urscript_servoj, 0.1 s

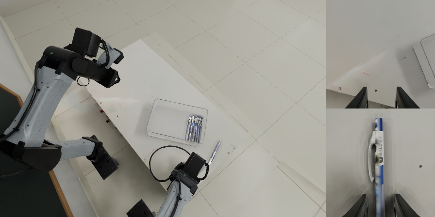R joints 12 81 36 -31 2 9, 248 -145 15, 24 1 -97, 5 -100 0, 28. L joints 28 72 85 -75 7 12, 253 303 276, 48 12 -87, 25 -97 0, 29. Camera 134 -118 809, 29 33 -90, 75 -67 0
servoj([0.2079, 1.4163, 0.6295, -0.5461, 0.0399, 0.1560]) # right
rq_move(181) # right
servoj([0.4927, 1.2480, 1.4851, -1.3050, 0.1238, 0.2109]) # left
rq_move(179) # left

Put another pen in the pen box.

servoj([0.2022, 1.4237, 0.6300, -0.5352, 0.0322, 0.1471]) # right
rq_move(177) # left
